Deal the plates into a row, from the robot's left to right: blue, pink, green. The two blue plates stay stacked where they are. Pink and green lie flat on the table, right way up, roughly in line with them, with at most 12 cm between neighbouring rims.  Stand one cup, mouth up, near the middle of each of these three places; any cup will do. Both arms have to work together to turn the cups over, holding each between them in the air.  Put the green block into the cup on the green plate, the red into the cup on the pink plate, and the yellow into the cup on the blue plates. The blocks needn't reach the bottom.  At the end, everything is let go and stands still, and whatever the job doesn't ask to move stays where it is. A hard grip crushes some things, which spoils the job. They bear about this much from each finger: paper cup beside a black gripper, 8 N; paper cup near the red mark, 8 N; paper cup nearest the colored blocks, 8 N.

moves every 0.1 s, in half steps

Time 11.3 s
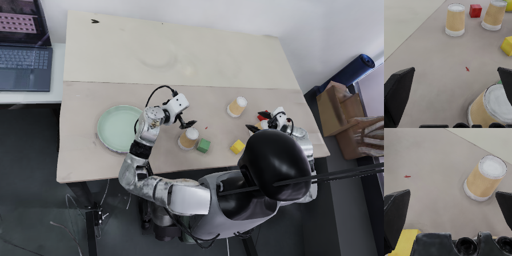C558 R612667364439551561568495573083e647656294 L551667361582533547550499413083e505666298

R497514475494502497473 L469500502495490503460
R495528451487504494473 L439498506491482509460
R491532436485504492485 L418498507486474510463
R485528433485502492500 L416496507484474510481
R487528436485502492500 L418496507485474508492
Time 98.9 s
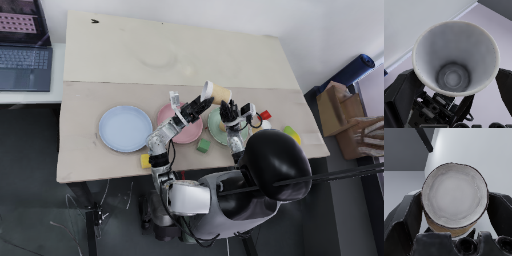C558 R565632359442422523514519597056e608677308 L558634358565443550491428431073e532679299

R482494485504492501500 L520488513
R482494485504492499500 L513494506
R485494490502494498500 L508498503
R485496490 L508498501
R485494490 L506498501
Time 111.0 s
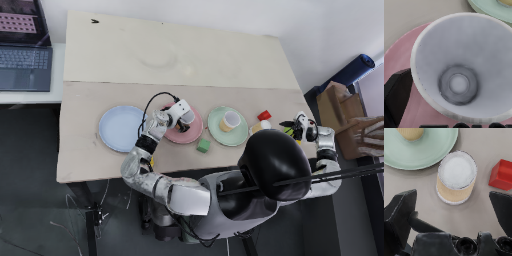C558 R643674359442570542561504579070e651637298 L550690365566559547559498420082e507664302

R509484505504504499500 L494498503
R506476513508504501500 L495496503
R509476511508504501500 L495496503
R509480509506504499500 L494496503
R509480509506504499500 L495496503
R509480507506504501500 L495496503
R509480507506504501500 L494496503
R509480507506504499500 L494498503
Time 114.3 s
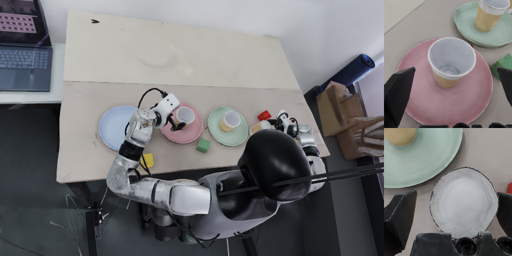C558 R633686367441569543561503579070e648646304 L540669357574546549560489421082e499659294

R513492508502504498495 L510430483498500459500
R513488508504504499495 L513424482499500451500
R511486508504504499495 L514424484499502449500
R511486508504504501495 L512434486499502449500
R511486508504504501495 L510442487497504449500
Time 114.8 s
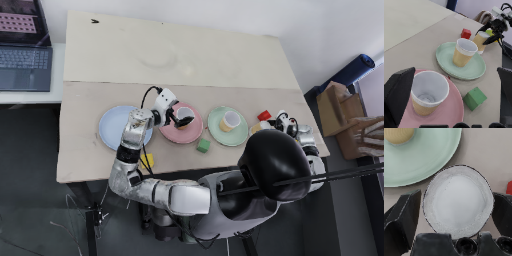C558 R633686367442569543561503579061e648646304 L543654354585519549553470420082e501662294

R511486508504504501495 L510454487497504451500
R511486506504504499495 L507460491497504451500
R511486508504504499495 L507472491497506451500
R509486507504504499500 L507480493497506451500
R509456505 L507486493499508451500
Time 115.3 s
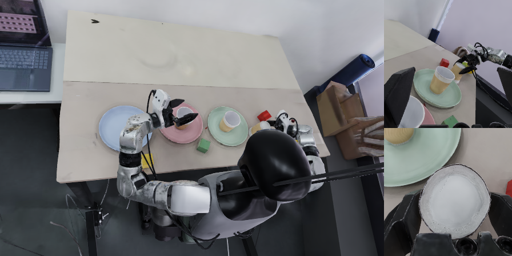C558 R634686367442570543561503579057e648645304 L545647353587489547537453420082e506669293

R509426505 L507488495500508454500
R505428505504502501509 L505492497500506468500
R487428506507500511500 L505494497500506472500
R475422509510500517500 L507496495500506472500
R468406510511498520500 L507496493499508465500
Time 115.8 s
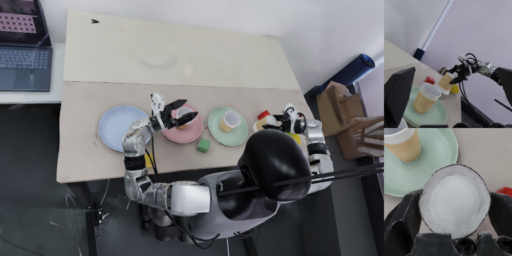C558 R632673367440567544561503579057e649640304 L545646353583467546523446419082e512674292

R479430507508500513500 L507498493499508476500
R467438507509498519500 L509496495500508474500
R448438509514496528500 L509496495498508469500
R446440511514494528500 L509496493498508467500
R440444510516494532500 L509496493499508465500
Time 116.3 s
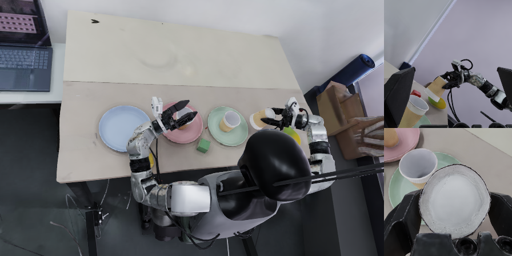C558 R622663368428554544557508582057e649639304 L546645352576451544510443419082e517677292

R436444511515494536500 L511496493499510462500
R446450509514494530500 L509496493498510467500
R444448508516494530500 L509496493500508472500
R438446508517494535500 L509496493500508472500
R447454505514496530500 L511496493499508476500
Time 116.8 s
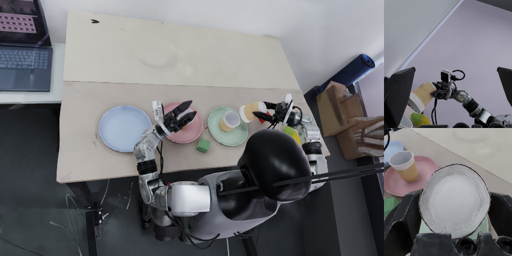C558 R609656369416533543550513586057e648644305 L546644352564436542496442419082e523680291

R447450503514494532500 L509498493500508486500
R439446502517494537500 L509498493501506492500
R454456500514494530500 L509500495501506494500
R456454498516494530500 L509500495501506496500
R448450497517494535500 L511500495498506498500
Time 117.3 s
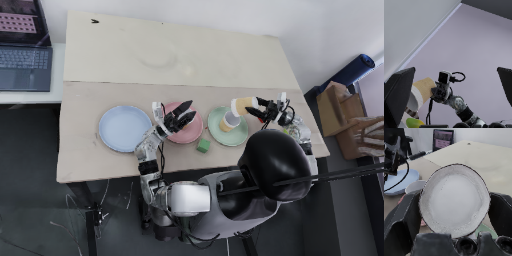C558 R597650369409510541542517589057e645651307 L546644352562434542494443418082e524680291

R433446489520490545500 L511498495498506498500
R435446485522490545500 L511498493500506498500
R440450482522490545500 L509498493501506496500
R442452480520492545500 L509498493501506496500
R443456476520492543500 L509498493501506496500
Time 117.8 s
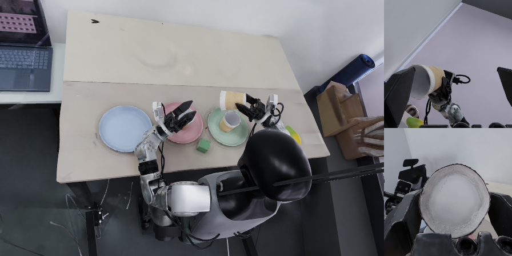C558 R582642366409474533529519594057e636663308 L546644352562434542494442419082e524680291

R443458474520492543500 L509498493501506496500
R443462476521490541500e432550509 L509498493501506496500
R445466476521492539500 L509498493501506496500
R466476485515496524500 L509498495501506496500
R470482486511496520500 L509498495
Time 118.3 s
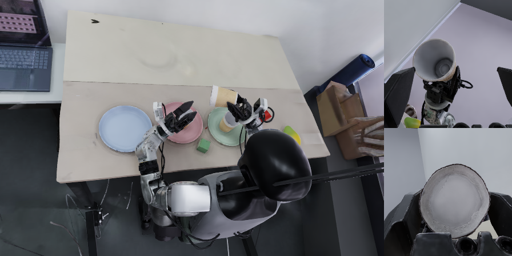C558 R571636361419446524519515597057e623673310 L546644352562434541492442419082e524680291

R472482486511494520500 L506500497
R468482485511494522500 L504500499
R473486488510496517500
R477488489508496515500
R481488489508496513500
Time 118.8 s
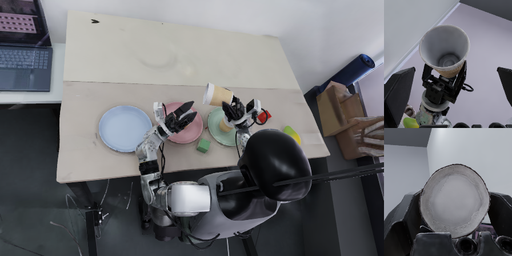C558 R566633359427434518514512598057e615675310 L547644352562433541492443418082e524681291

R483490490507496511500
R483490490507496509500
R483490490507496511500
R485490490507498509500
R489492492505498507500
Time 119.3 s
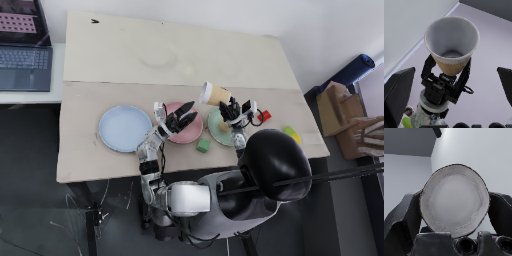C558 R563632358432428515512510599057e611676311 L547644352562433540491443419082e524681291

R493494493
R495494495
R495494493
R495494495
R497494494
R497494494
R497494494
R497494495
R497494494
R497494495
R497496495
R497496495
R497496495
R497496495
R497496495
R497496495
R497496495
R499496496
R499496496
R498496498
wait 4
L521484509500500500495
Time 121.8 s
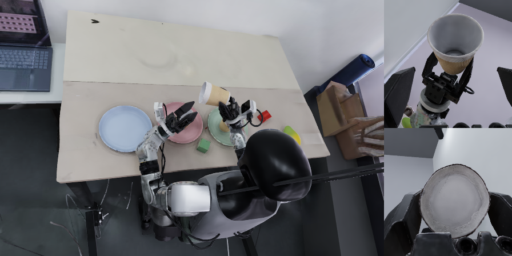C558 R562631358433427514511509599057e610676311 L547644352562433541491442419082e525680292

L542468520500500500495
L553452526500500500495
L555448528502502502495
L547454525502502502495
L539462522
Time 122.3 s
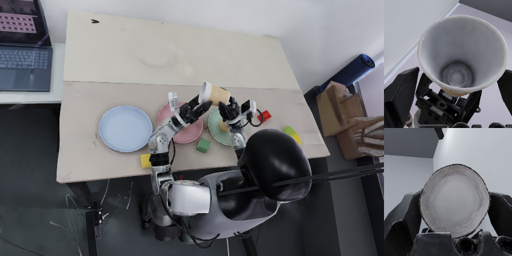C558 R562631358433427514511509599057e610676311 L557635358562433540491443419074e530679298

L523478511
L512488504
L506494499
L504494499
L504494499
L504496499
L504496499
L504494499
L504496499
L504496499
L504496499
L504496499
L504496499
L504496499
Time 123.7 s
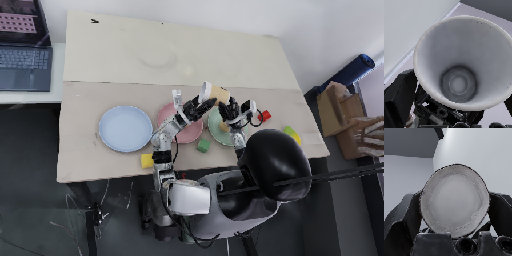C558 R562631358433427514511509599057e610676311 L559633359562433541491442419073e531679300

L502496500
hold
hold
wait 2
L500500500498500500495
L500502500498500500495
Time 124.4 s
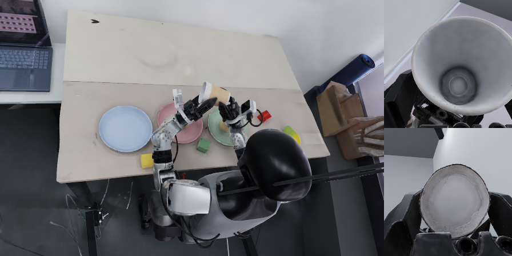C558 R562631358433427514511509599057e610676311 L559632359563433540491442419070e531679300

L500500498500500500495
L500500498500500500495
L500500498500500500495
L500502500500500500495
hold
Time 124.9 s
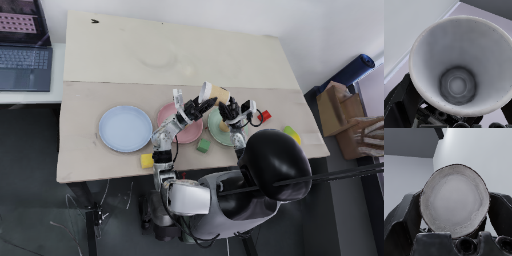C558 R562631358433427514511509599057e610676311 L559632359563433540491443419063e531679300

hold
hold
hold
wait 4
R500500500500500500515
R500500500500500500515
